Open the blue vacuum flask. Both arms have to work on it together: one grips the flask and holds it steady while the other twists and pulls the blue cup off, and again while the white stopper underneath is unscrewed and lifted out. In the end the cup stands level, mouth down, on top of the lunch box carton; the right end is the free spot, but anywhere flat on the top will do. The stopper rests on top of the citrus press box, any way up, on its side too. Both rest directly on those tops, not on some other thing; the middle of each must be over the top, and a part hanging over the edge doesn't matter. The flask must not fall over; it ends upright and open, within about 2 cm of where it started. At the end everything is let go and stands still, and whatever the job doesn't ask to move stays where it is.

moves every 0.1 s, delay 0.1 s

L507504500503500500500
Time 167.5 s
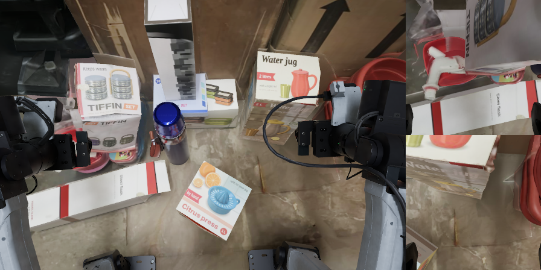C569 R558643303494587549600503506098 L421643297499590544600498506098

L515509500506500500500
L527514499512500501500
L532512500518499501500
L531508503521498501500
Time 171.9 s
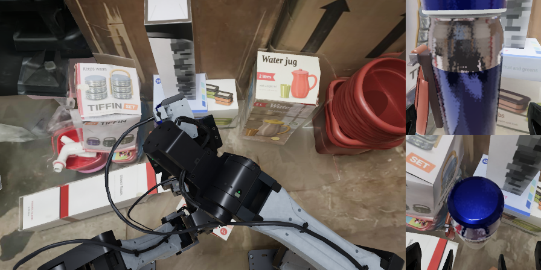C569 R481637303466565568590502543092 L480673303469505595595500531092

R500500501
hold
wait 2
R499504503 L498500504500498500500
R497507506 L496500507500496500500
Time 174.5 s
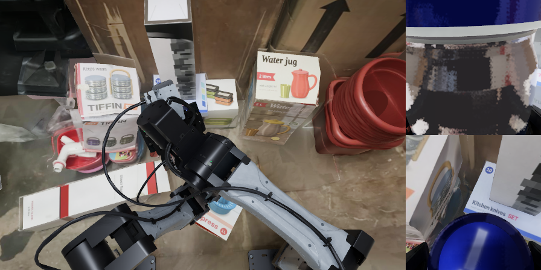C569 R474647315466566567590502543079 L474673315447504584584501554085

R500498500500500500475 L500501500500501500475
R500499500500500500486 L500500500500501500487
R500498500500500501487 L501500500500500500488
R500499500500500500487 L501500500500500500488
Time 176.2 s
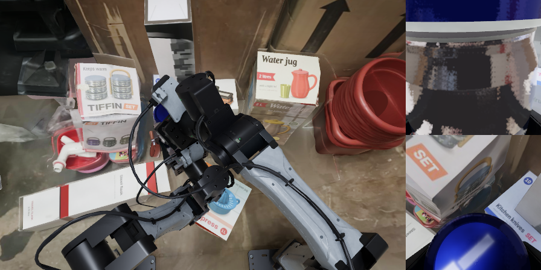C569 R475647314435566539555505583068 L474673315447504585585501553073

R498497496502472500490
R498497496502471500490
R498497496502471501490
R499497496503471501490
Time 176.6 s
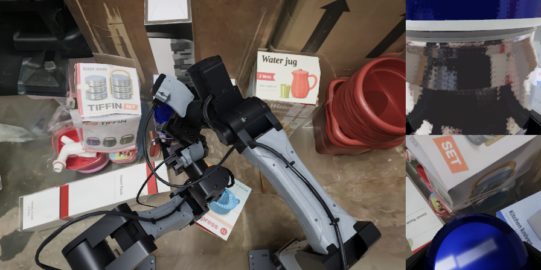C569 R475647314427566519531506595068 L474673315447504585585501553073

R499497496503472501490
R499497496503472501490
R500495496503474502490
R500493496503477502490
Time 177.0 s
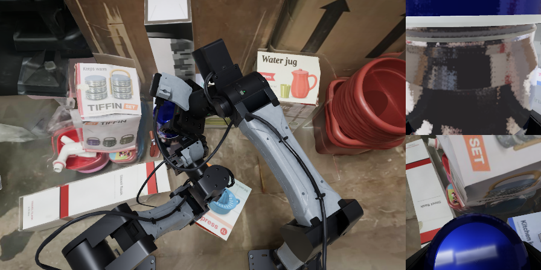C569 R476647313425566499506507600068 L474673315447504584585501553073

R501482497504489502490
R501472498504501502490
R501473498504504503490
R501468499504509503490
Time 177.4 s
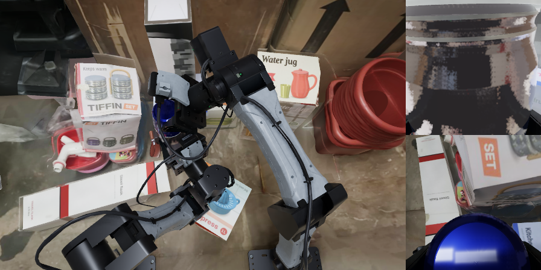C569 R476644314425566495499506600068 L474673315446504584584501554073

R502469497502512502490
R502466498503514502490
R502463498504514503490
R502468498504510504490
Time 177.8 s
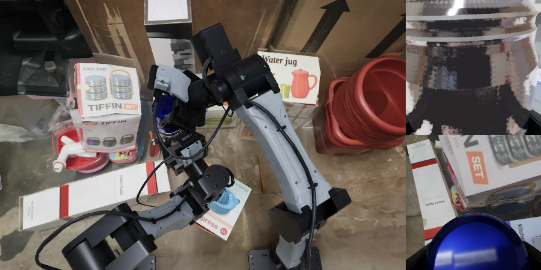C569 R476640315426567503510506599068 L474673315446504584584501554073

R502474497503509503490
R501478496502508502490
R501478496502508502490
R501475496503508503490
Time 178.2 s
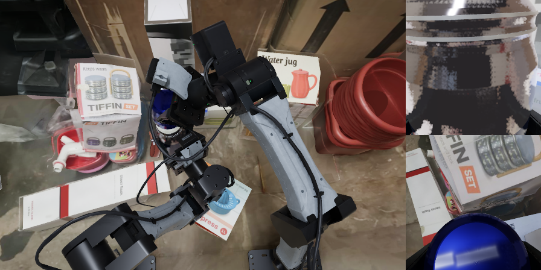C569 R476637315426567509517506598068 L474673315446504584584501554073

R502474495503508503490
R502475495503507503490
R501478495503504503490
R502481494503503503490
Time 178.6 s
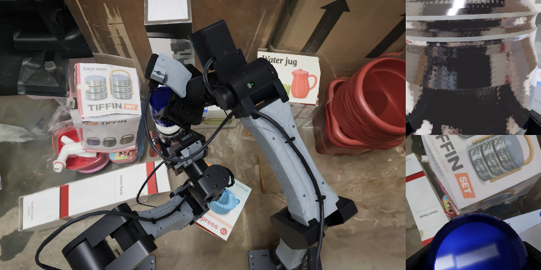C569 R475634316427567514523505597068 L474673315446504584584501554073

R502484493502502502490
R501486493
R501486492
R501488492
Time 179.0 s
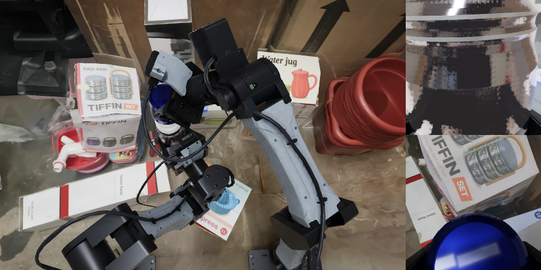C569 R475632316427566516524504597068 L474673315446504584584501554073

R502493494
R501497496
hold
R500502500
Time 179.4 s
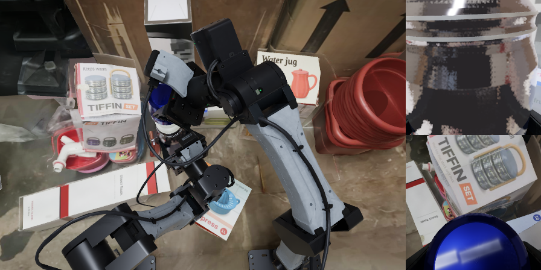C569 R476629314426565517525503597068 L474673315446504584584501554073

R500503500
R500503501
R499503501
R499502501
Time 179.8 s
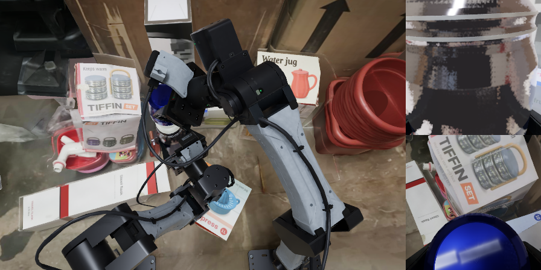C569 R476629314426565517525504597068 L474673315446504584584501554073

R499503501
R500502501
R499502501
R499502501
R502500502500503500490
R505499502500506500490
R512495503500513500490
R519489503501519501490
R523482504503524502490
R524477505504527502490
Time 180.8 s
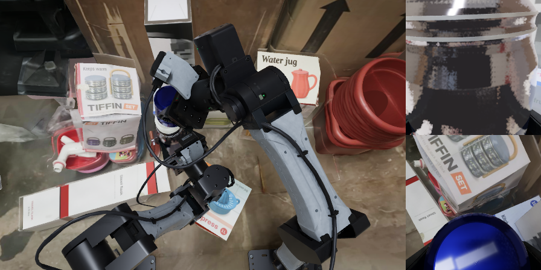C569 R480630314431567525539505592068 L474673315446504584584501554073

R524480509504528502490
R524486512502529502490
R525496515501530501490
R524499517501530501490
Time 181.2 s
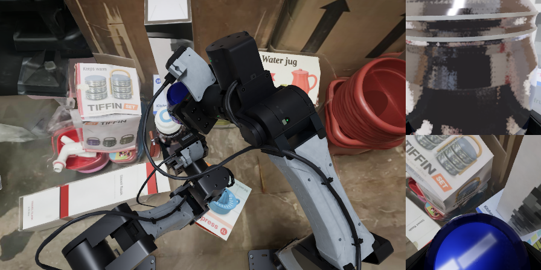C569 R487625314440567543561504579068 L474673315446504584584501554073

R524503520502530501490
R524505522503531502490
R524510524504531502490
R524513526505531502490
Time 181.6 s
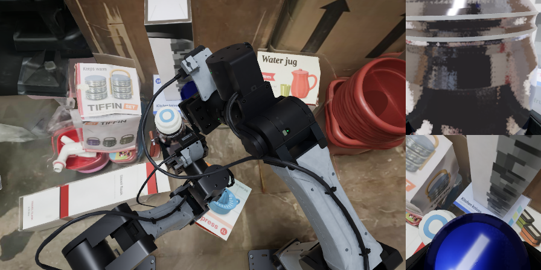C569 R493630318455569556580504560068 L474673315446504584584501554073

R523517529506531502490
R523520532507531503490
R517510526507523503490
R516510526507522503490
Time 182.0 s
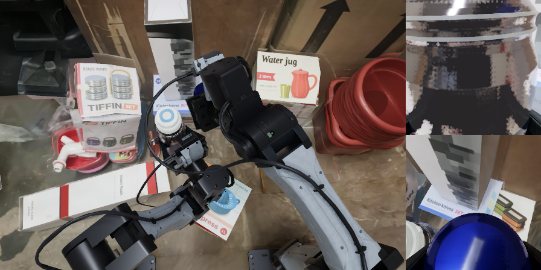C569 R499641324472571565593502538068 L474673315446504584584501554073

R517511528508523504490
R515513525507520503490
R517519526506522502490
R518519529507524502490
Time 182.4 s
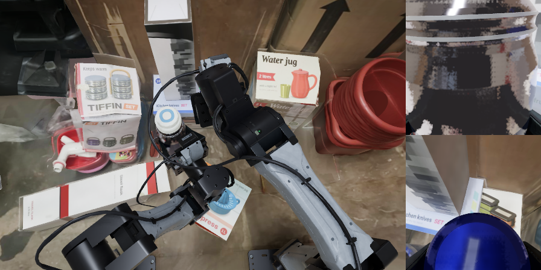C569 R502646329483569570597502522068 L474673315446504584584501554073

R516517527506521501490
R516525531504521500490
R517527535504522500490
R518527535504522500490
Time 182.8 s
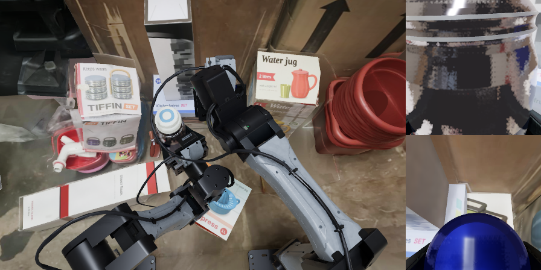C569 R505653336495568573600502505068 L474673315446504584584501554073

R518530535504521500490
R516527532504519500490
R515524530505517500490
R513519526505514499490
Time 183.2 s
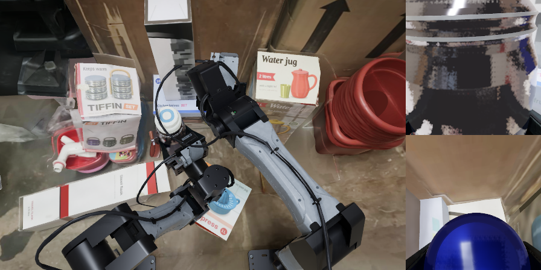C569 R508662345507568573599502489068 L474673315446504584584501554073

R511516518505511499490
R510514512504508499490
R509514509504506499490
R509514508503505499490
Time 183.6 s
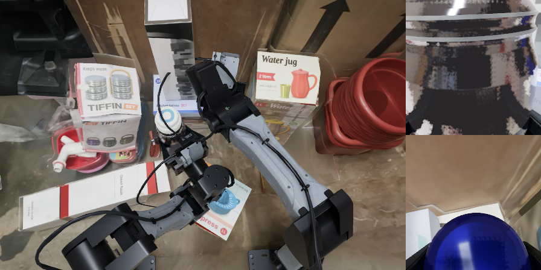C569 R508667348510567573599503484068 L474673315446504584584501554073

R509512508503505498490
R508511507503505498490
R508511507503505498490
R508514506502504498490
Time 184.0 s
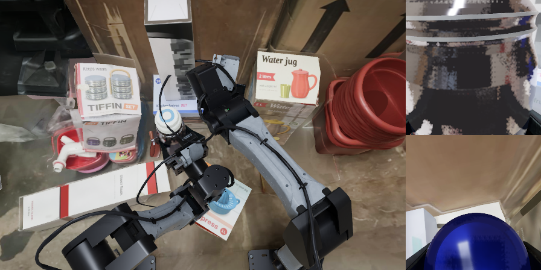C569 R509669348511567574599503483068 L474673315446504584584501554073

R508513505502504498490
R508511506502504498490
R507508506502504498514
R507506506502504498509
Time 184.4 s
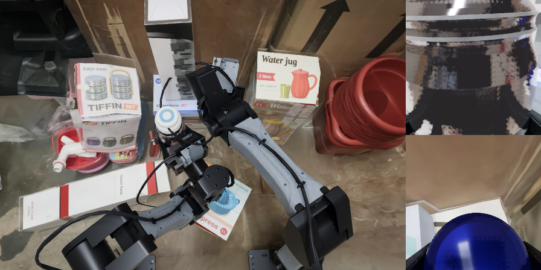C569 R509671348511567574598503483069 L474673315446504584584501554073

R508506505502504498506
R508507504501504498500
R508508504501504497500
R508508503500503497500
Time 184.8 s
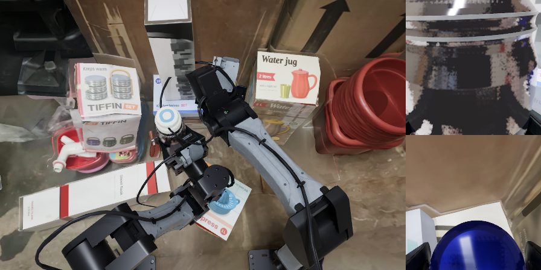C569 R509671349512565575598504482076 L474673315446504584584501554073

R506507502500502498500
R503504501
R502501500
hold
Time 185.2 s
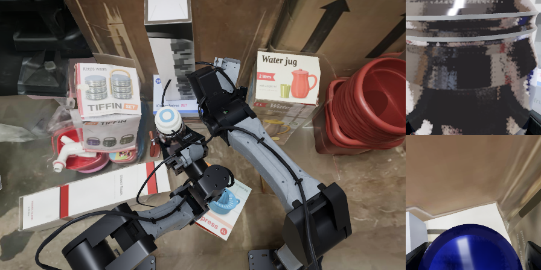C569 R510672350514565575598502480076 L474673315446504584584501554073

R502501499
hold
hold
hold
hold
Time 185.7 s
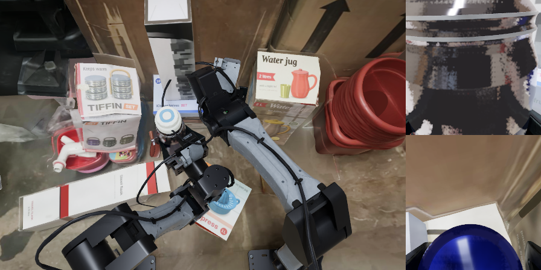C569 R510672350514565575598502480076 L474673315446504584584501554073

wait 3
R501496498
R500491497
R499480493
R498469490
R494454480501497500500
R490443470502494502500
R485436459503489502500
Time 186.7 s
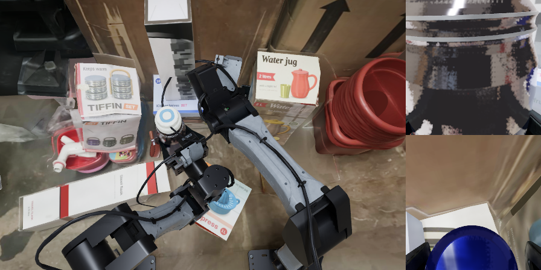C569 R511667346516567573598498480076 L474673315446504584584501554073

R482430453504486503500
R475433453504484503500
R469440455503483502500
R459448459501481501500
